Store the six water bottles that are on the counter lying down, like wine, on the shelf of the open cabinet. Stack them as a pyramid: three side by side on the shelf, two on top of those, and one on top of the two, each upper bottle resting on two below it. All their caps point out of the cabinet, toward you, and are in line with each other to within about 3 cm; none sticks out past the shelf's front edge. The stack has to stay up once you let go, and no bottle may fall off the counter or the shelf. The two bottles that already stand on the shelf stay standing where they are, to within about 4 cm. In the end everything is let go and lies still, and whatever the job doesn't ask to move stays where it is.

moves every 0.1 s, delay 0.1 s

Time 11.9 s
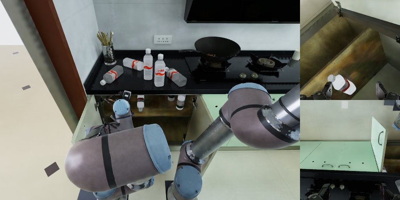C542 R634547354509587549400510501088 L456671427491571570415457532080

L480446487495450437500
L481445490494450437500
L481445494493450437500
L481446499493450438500
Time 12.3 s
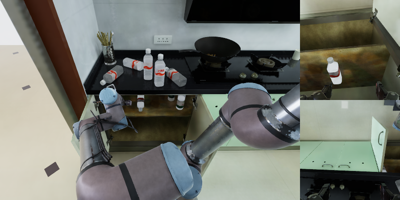C542 R634547354509587549400510501088 L450658424503575566402515488080

L480447503492450438500
L479449509491450438500
L479451514490450438500
L478453520489450438500
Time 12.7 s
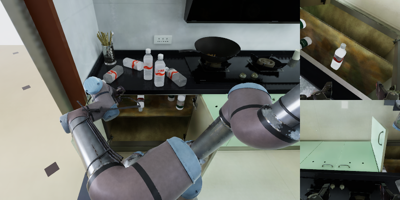C542 R634547354509587549400510501088 L446647425513575565428553454080

L477456525489450438500
L475458530488450438500
L474460533487450438500
L473461536487451438500
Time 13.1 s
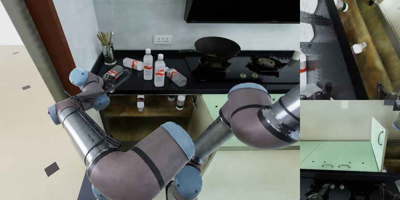C542 R634547354509587549400510501088 L440637432524570567487571431080

L473462538486451438500
L472463540485452437500
L471464541485453437500
L472466540486456440500
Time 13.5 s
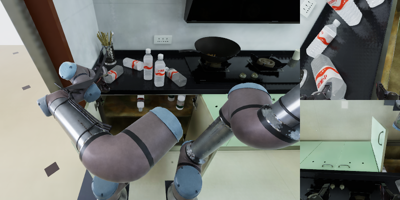C542 R634547354509587549400510501088 L433628441530563571550553432080

L473468538486459443500
L476473532488465451500
L480477527490471458500
L486484518493480471500
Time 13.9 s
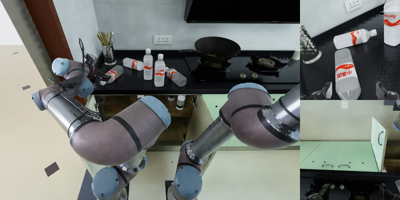C542 R634547354509587549400510501088 L426620450533555577588512453080

L491489511496488481500
L495493506498494490500
L498496503499497495500
L499497502
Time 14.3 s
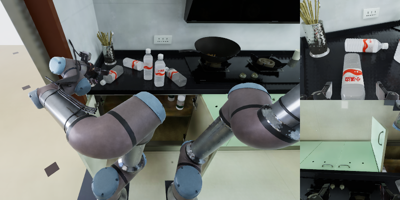C542 R634547354509587549400510501088 L425619452534553578592501460080

L500498501
hold
hold
hold
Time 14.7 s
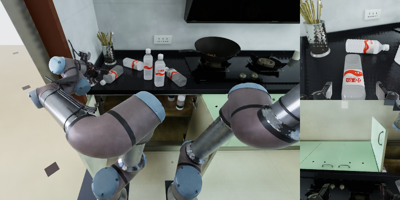C542 R634547354509587549400510501088 L425618452533553578592500461080

hold
hold
L505514508
L509527517
L513542525
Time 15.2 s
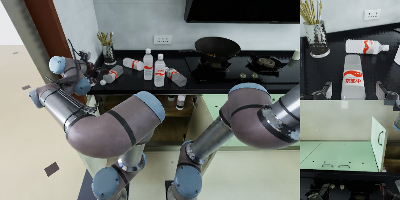C542 R634547354509587549400510501088 L425619453534553578592500460080

L516552530500501500500
L515551529
L513547526
L510536519
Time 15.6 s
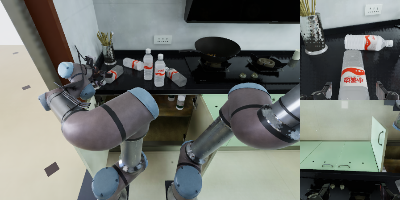C542 R634547354509587549400510501088 L429630460534553578592500460080

L507527513
L504518508499500500460
L502511504499500500460
L501507502499500500460
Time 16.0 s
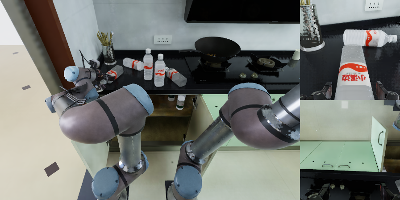C542 R634547354509587549400510501088 L430636463534553578591500459072

L501504501
L500503500500500499460
L500503500500500499460
L500500500500500499460
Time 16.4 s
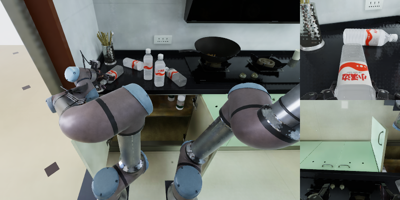C542 R634547354509587549400510501088 L430637464534553578591500459059

L500496500499500499460
L500486500
L500476500
L499468500
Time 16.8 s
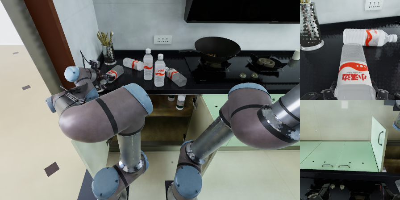C542 R634547354509587549400510501088 L430634464535553577591499459059

L500463500
L500471499
L500479499
L500487499
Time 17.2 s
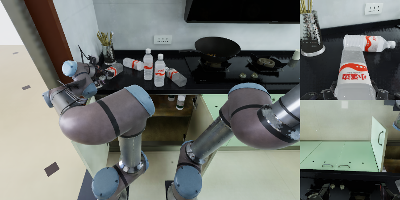C542 R634547354509587549400510501088 L430628464535553577591499459059

L500493500
L500496500
L500497500
hold
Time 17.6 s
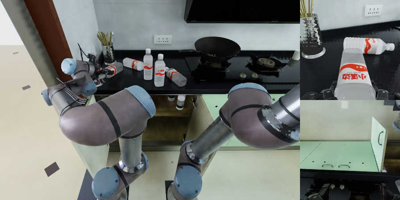C542 R634547354509587549400510501088 L430626464535553577591499459059

hold
hold
hold
hold
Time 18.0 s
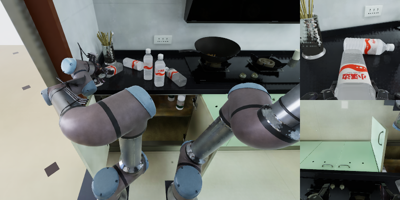C542 R634547354509587549400510501088 L430626464535553577591499459059

hold
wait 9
L510497486500502500490
L521494471500504500490
L538489449499507499490
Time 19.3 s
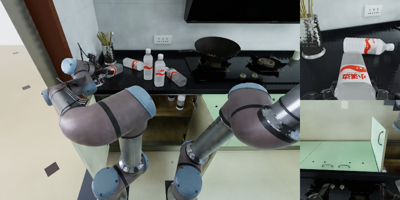C542 R634547354509587549400510501088 L431626462536553577591499459059

L552485430499510499490
L563486417498511498490
L569487409497512498490
L574492406497512498490
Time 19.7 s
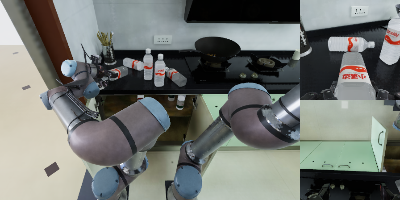C542 R634547354509587549400510501088 L444623446542554573587497451059

L576496404496512499490
L578505406495511500490
L578513407494510501490
L574527418493508502490
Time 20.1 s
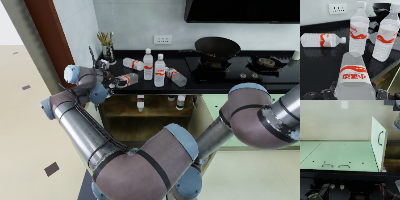C542 R634547354509587549400510501088 L465623421550557565582495443059

L569539427492506504490
L562555444492503505490
L557567458491501506490
L550576477492497507490
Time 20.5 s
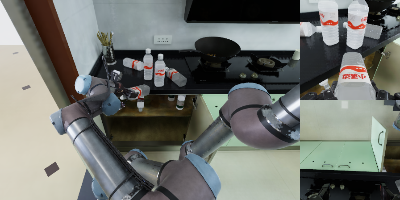C542 R634547354509587549400510501088 L481635407550563559580493440059

L544582492494494507490
L538581510497491506490
L534579523499489505490
L529574535502486503490
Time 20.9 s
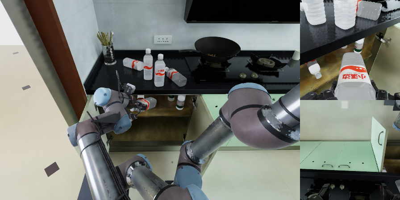C542 R634547354509587549400510501088 L491654408543568559584495445059

L526569543504485502490
L524565551507483501490
L522564557509482500490
L521565567512480499490
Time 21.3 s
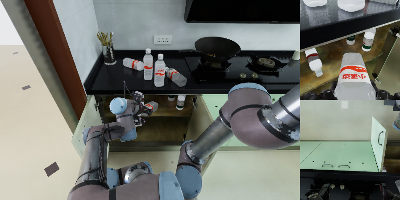C542 R634547354509587549400510501088 L495668418535567565589498455059

L521567576514478498490
L520570586517476497490
L519573594519474496490
L518572602521473496490
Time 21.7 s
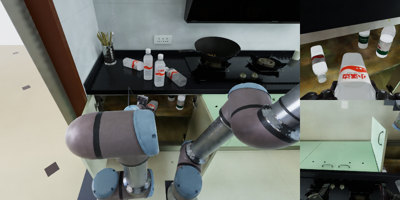C542 R634547354509587549400510501088 L498683436523560577595502470059

L516573605522473495490
L513569604521475495490
L509565604519477495490
L504558596515482496490
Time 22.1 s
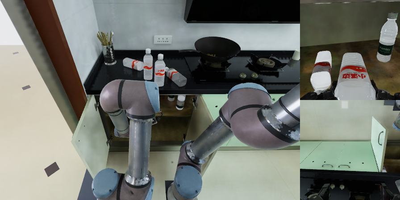C542 R634547354509587549400510501088 L501701465505544590600502494059

L500553589511486497490
L497544573507491498490
L494536559505494499490
L495525540503497499490
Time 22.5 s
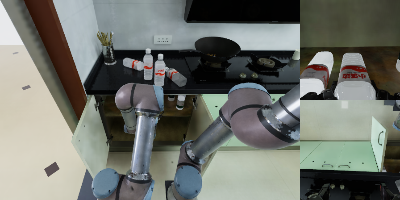C542 R634547354509587549400510501088 L501712482497537593600500503059

L495515525
L496509513
L498505507
L499502503
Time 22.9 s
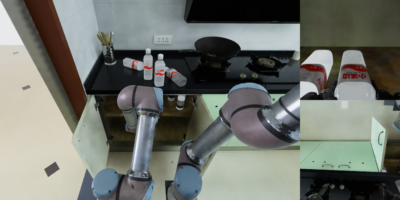C542 R634547354509587549400510501088 L500715488496536593600500504059

L499501502
hold
hold
hold
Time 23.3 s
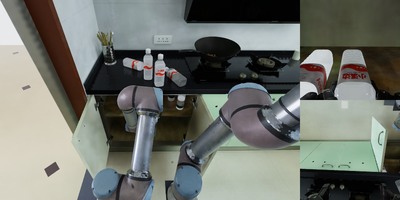C542 R634547354509587549400510501088 L500715488496536593600500504059

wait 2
L500500499500500500514
L500500499500500500507
L500500499500500500507
L500500500500500500507
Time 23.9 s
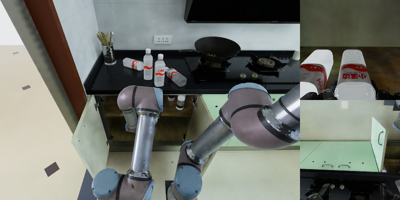C542 R634547354509587549400510501088 L500715488496536593600500504063

L500497488
L501494477
L501487452
L502480431
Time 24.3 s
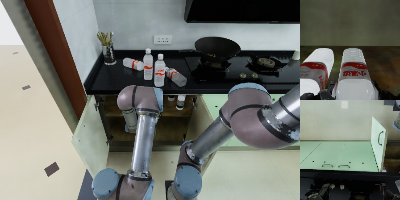C542 R634547354509587549400510501088 L500715483496536593600500504066

L505469413498504507500
L508460402495509513500
L512448400492517525514
L516438400489524534514
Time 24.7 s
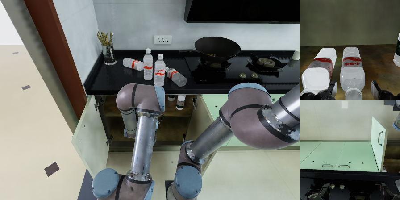C542 R634547354509587549400510501088 L501707464497538592600506500066

L519430404487531543514
L520424407486536548514
L521418414486541552500
L521414419487544555500
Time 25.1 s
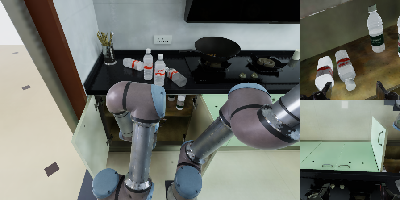C542 R634547354509587549400510501088 L507687440506551586584543468080

L519410430487547556500
L518406439488548556500
L516401455488550556500
L515394469488552556500
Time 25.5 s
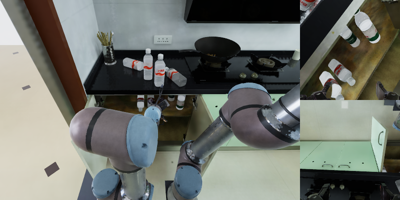C542 R634547354509587549400510501088 L511669427510563577546565440080

L512388484488554556500
L511384495488556555500
L508381506487557554500
L506380513487557553500
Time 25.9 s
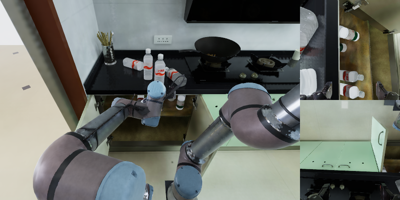C542 R634547354509587549400510501088 L515640426509578562476562426080

L504380520487557552500
L503381525486557551500
L502388526486554547500
L501395527486552544500
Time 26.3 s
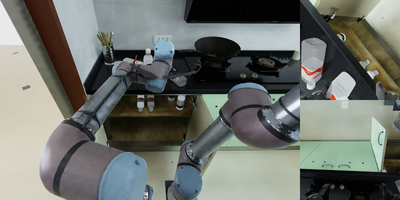C542 R634547354509587549400510501088 L516614431501586551428536441080

L500411523488544537500
L500426520490537531500
L500449513493526521500
L500468508496516513500
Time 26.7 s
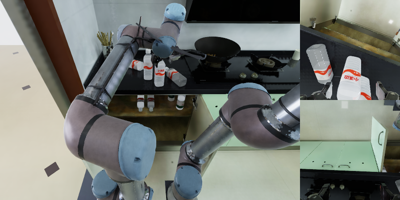C542 R634547354509587549400510501088 L516593437491590543405505470080

L500483504498509507500
L500492502499504504500
L500496501
L500498500
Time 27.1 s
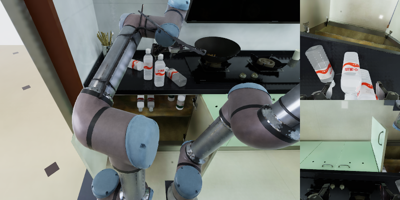C542 R634547354509587549400510501088 L515590438489590542403500475080

hold
hold
hold
hold
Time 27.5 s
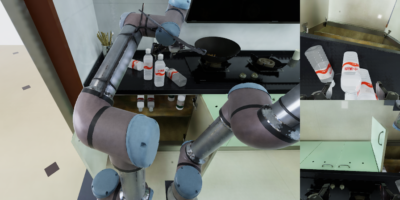C542 R634547354509587549400510501088 L515590438489590542403499476080

hold
L498516512500501499500
L496532523
L494548535
L492559543
L492558542
L492553539
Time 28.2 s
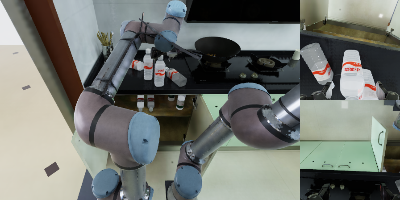C542 R634547354509587549400510501088 L514602447490590543403500477080

L493541529
L495530522
L497519514500501500460
L498511508500501500460
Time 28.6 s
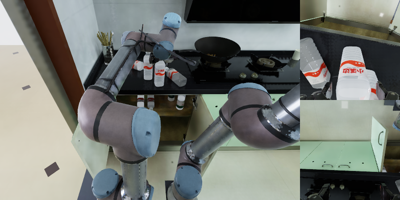C542 R634547354509587549400510501088 L512610453490590543403500477080

L499507505500501500460
L499504503
L499503502500500500460
L499503501499500500460
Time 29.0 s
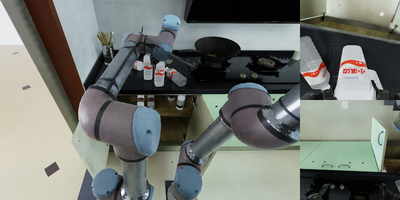C542 R634547354509587549400510501088 L512611454490590543403500477059

L499500500499500500460
L499497499499500500460
L500488498
L500479497
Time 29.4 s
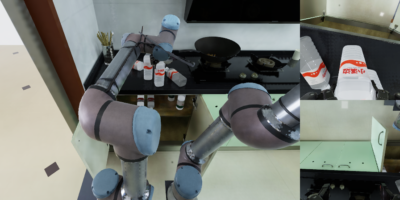C542 R634547354509587549400510501088 L512610454490590542403500477059

L500471497
L500467497
L500474497
L500482498
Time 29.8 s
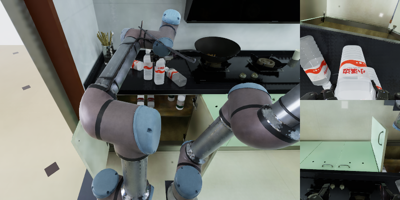C542 R634547354509587549400510501088 L512604453490590542403500477059

L500489499
L500494500
L500497500
hold
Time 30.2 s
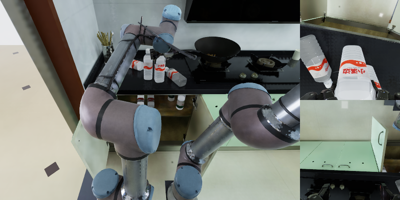C542 R634547354509587549400510501088 L512602453490590542403500477059

hold
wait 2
L504500483499493493490
L507500466497487486490
L512505444495478477490
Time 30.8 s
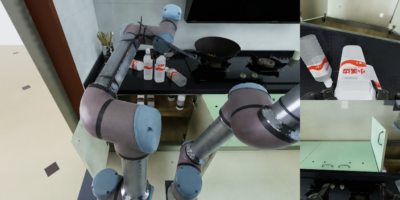C542 R634547354509587549400510501088 L513602450493591541404504473059

L515510427493471469490
L517524423493466466490
L518536423493462464490
L518556431494459463490
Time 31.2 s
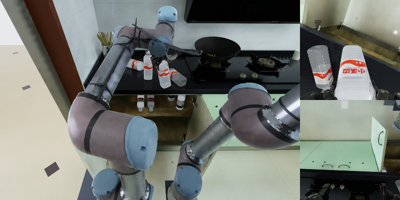C542 R634547354509587549400510501088 L517605435505593537416524452059

L518572438495456463490
L517589450496453462490
L516601460498451462490
L515608476500449461490
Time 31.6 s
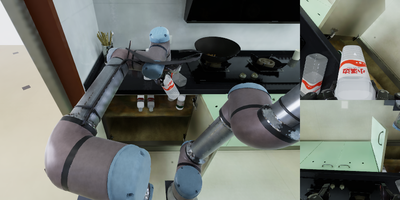C542 R634547354509587549400510501088 L522626420521589540456545423059

L513612489502448461490
L510609505505447460490
L508605517507447460490
L506598530509448460490
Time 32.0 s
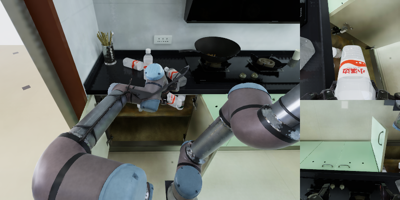C542 R634547354509587549400510501088 L525649421527580553502554416059

L503592540510448460490
L501587552512448459490
L499585562513448458490
L496583572514448457490
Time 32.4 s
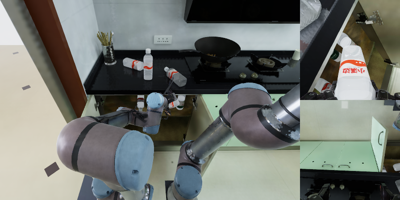C542 R634547354509587549400510501088 L525671432524566571553553433059

L494582579515449456490
L493580584516452456490
L493576588516455457490
L493573590515461460490
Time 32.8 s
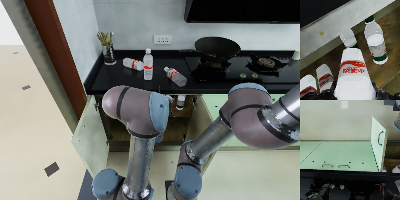C542 R634547354509587549400510501088 L523692455509547588592530475059

L494570591513466463490
L494564585510474471490
L494559579507481477490
L493549565505488485490
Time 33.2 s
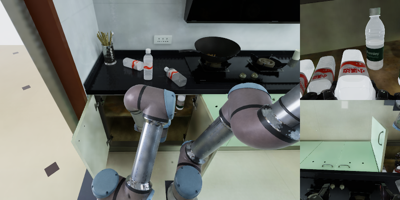C542 R634547354509587549400510501088 L522706473499538592600508498059

L492540553503493491490
L493527536502496496490
L495516522
L497509512
